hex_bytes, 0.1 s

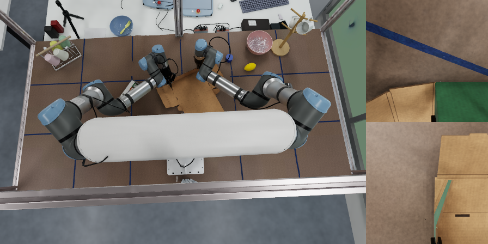R 108 1568 814, 0 100 0, 43 0 -90, 4. L -106 1580 671, 24 84 -48, 90 0 44, 4. Camera 1628, -1 97 23, 100 1 0

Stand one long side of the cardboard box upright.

800800800800800800FFB800800800800800800FF6
